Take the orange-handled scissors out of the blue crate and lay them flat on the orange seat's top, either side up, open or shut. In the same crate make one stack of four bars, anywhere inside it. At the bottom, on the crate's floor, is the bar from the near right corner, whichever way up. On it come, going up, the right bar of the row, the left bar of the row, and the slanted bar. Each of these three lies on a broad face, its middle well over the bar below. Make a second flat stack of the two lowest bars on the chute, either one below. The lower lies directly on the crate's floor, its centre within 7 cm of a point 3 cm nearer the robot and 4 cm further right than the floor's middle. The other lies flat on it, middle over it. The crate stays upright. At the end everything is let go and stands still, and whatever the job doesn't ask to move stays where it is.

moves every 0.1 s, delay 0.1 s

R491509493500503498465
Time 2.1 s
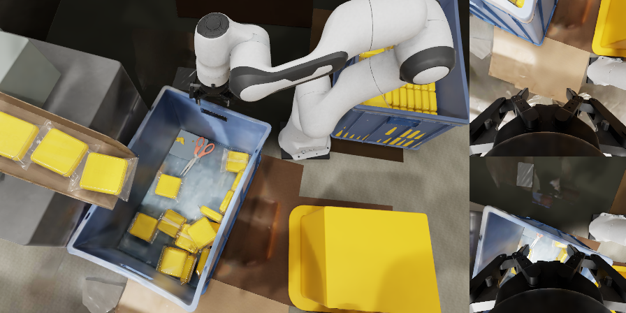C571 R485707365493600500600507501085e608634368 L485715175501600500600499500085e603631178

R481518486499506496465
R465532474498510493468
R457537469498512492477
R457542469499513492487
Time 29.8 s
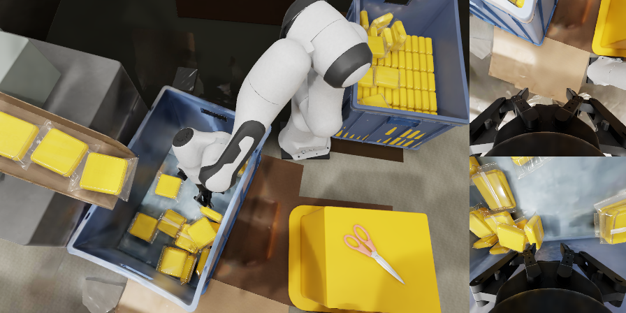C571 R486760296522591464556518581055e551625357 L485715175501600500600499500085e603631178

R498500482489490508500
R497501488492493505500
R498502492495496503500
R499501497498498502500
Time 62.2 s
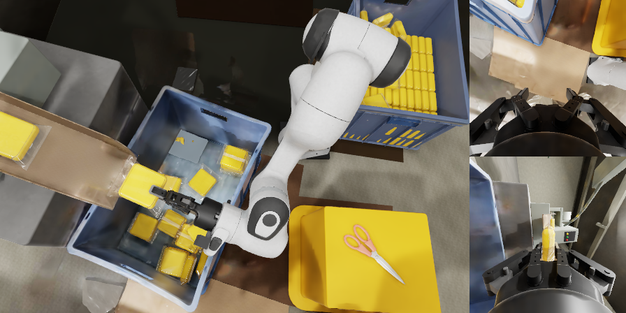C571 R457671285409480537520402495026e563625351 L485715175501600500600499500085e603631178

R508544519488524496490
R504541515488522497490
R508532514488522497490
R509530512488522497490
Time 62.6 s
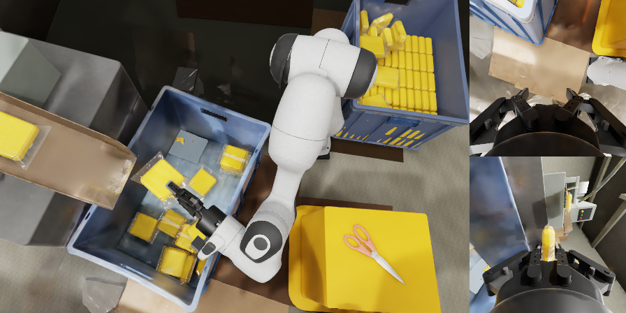C571 R461690293427497568513401509026e545630342 L485715175501600500600499500085e603631178

R506528510488522498490
R504528510488522498490
R504525509487522497490
R505523508487522497490
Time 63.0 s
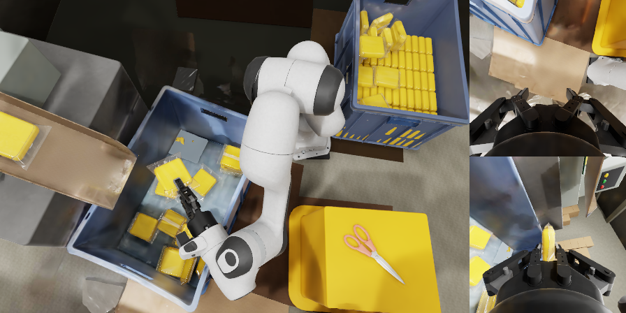C571 R462702298448512585513403522026e533637337 L485715175501600500600499500085e603631178

R505523506488522497490
R505524506489522497490
R505524506488522498490
R505523507488522498490
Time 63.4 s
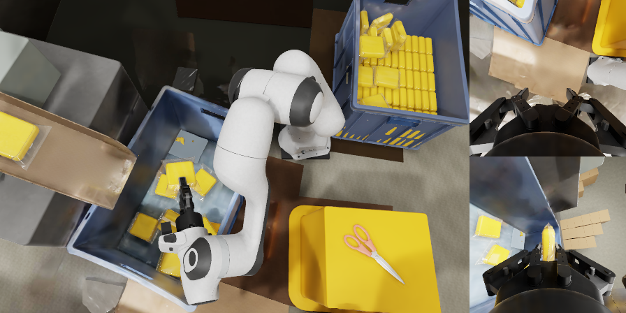C571 R463713301477530593518408535026e524644334 L485715175501600500600499500085e603631178

R504523507488521497490
R504525506488521497490
R504527506487521497490
R505528507487521497490
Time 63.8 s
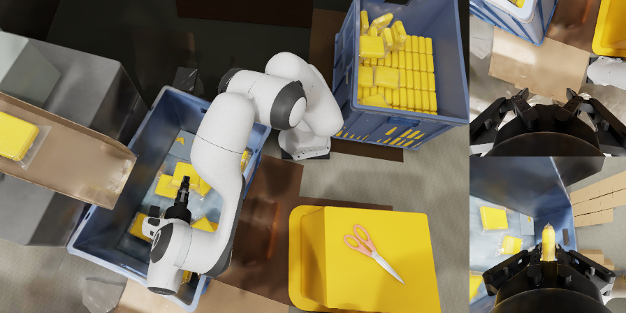C571 R464726305511550586529416545026e516648337 L485715175501600500600499500085e603631178

R505534510487521496490
R506541512488521496490
R507551516489518496490
R508556519490514496490
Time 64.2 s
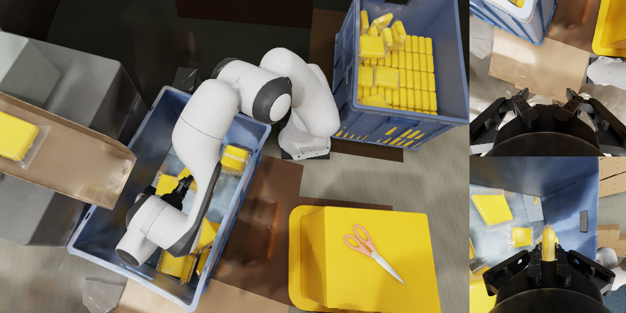C571 R465740309534562570538422550026e511650344 L485715175501600500600499500085e603631178

R509553517493509497490
R508547515495506498490
R506531508498503499490
R506519504
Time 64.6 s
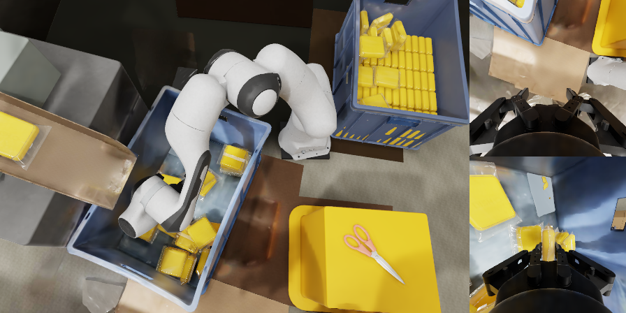C571 R467764317546567558542426553026e506653350 L485715175501600500600499500085e603631178

R504507501
R503505500
R502502501
hold
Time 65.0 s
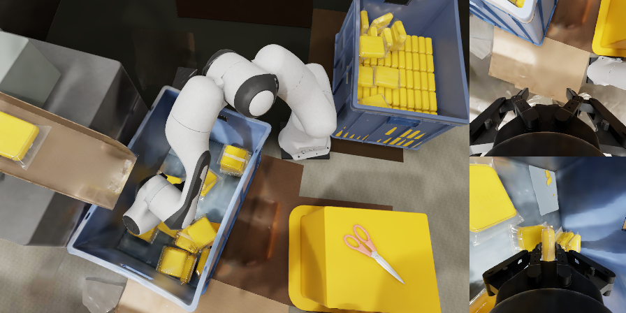C571 R468766317546567558542426553026e506654350 L485715175501600500600499500085e603631178

hold
R501498500
R501498500
R501498500
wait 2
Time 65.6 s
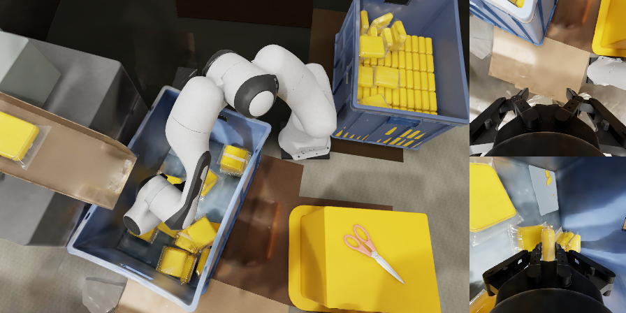C571 R469766317546567558542426553026e506654350 L485715175501600500600499500085e603631178

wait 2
R501502502
R503503504500500499490
R503503504500500499540
R501503501500500500540
R500503500500500500540
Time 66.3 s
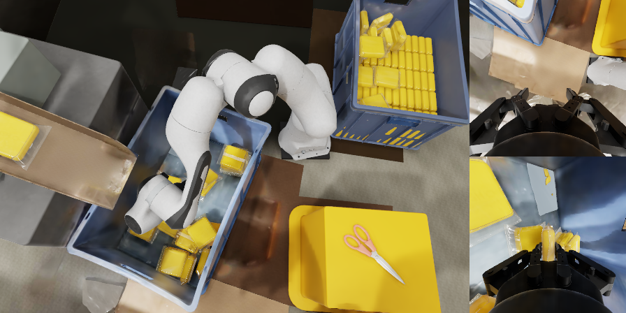C571 R469767319547566559541425552030e505654350 L485715175501600500600499500085e603631178

R501504501500500500540
R500511500499500500540
R498516498499500500533
R495513493500500500524
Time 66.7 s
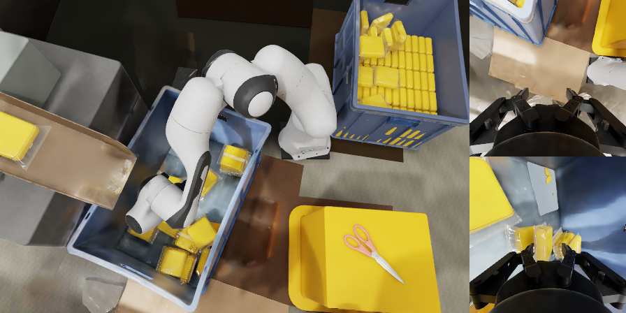C571 R470769319547566559541425552065e505655350 L485715175501600500600499500085e603631178

R492506489500500500515
R488499484500500500506
R487499484
R493476484
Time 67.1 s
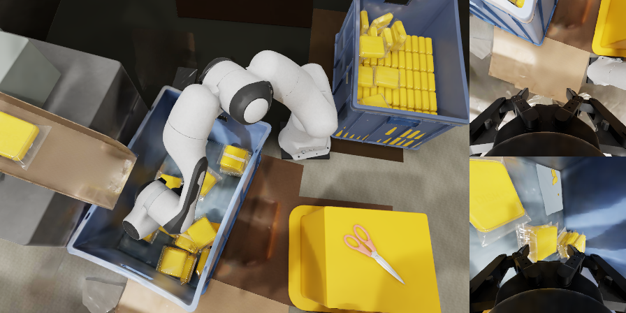C571 R466770313546566559541425552085e504657347 L485715175501600500600499500085e603631178

R500452484
R512443485
R519457486
R519484492
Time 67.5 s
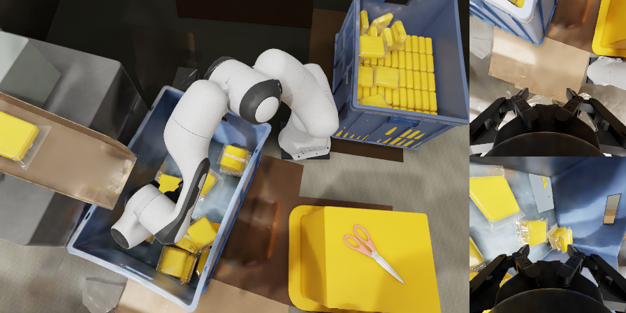C571 R467752308546566559541425552085e508653345 L485715175501600500600499500085e603631178

R512492495
R504494497
R502498498
R501503500
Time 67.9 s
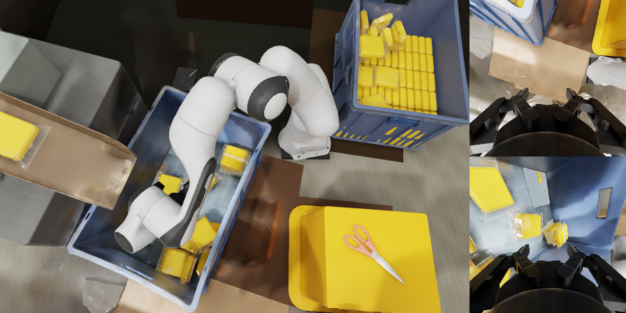C571 R471748306546566559541425552085e511650345 L485715175501600500600499500085e603631178

R501504500
R500502500
R500502499
hold
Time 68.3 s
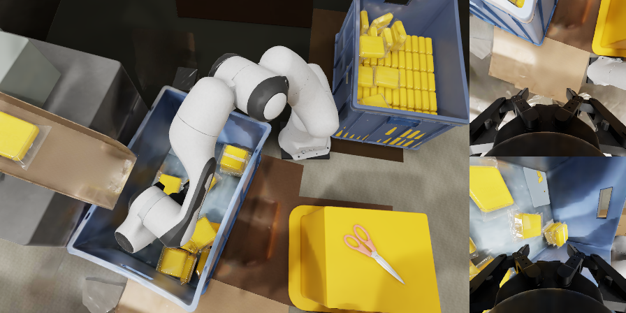C571 R472748306547566559541425552085e510650345 L485715175501600500600499500085e603631178

hold
hold
hold
hold
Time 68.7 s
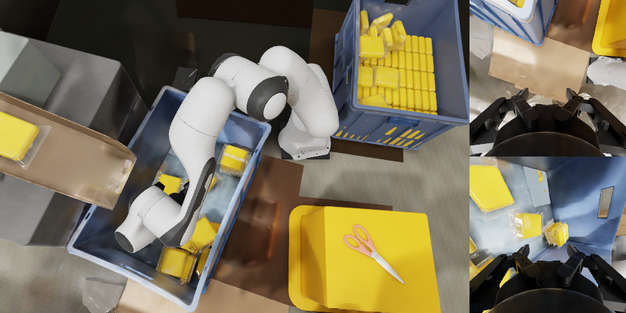C571 R472749306547566559541425552085e510650345 L485715175501600500600499500085e603631178

hold
hold
hold
hold
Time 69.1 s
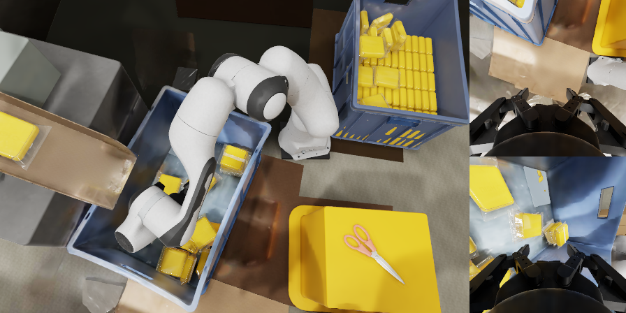C571 R472749306547566559541425552085e510650345 L485715175501600500600499500085e603631178

hold
hold
hold
hold
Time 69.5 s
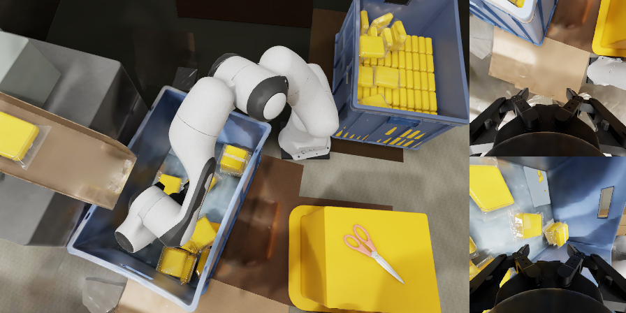C571 R472749306547566559541425552085e510650345 L485715175501600500600499500085e603631178

hold
hold
hold
hold
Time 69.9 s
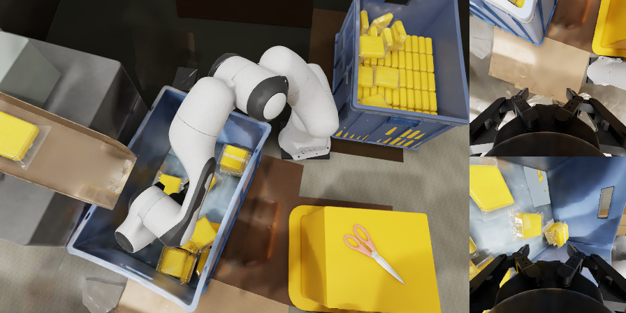C571 R472749306547566559541425552085e510650345 L485715175501600500600499500085e603631178

done
